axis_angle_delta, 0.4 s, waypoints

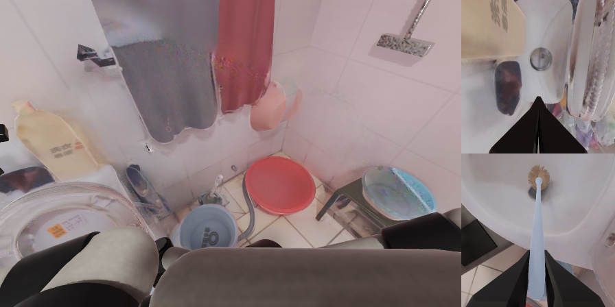R 203 312 482, -19 13 -97, 53 85 1, 18. L 364 659 853, 24 -9 -97, -79 -60 -14, 0. Base. Camera 64 58 1237, 70 0 -72, 1 -100 1

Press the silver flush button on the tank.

right position: 5.8 -1.5 3.8; rotation: 0.70 0.67 -0.25 9.5; gripper: 0.0
left position: 0.0 0.0 0.1; rotation: -0.96 0.27 -0.03 0.2
base: 0.0 0.0 0.0
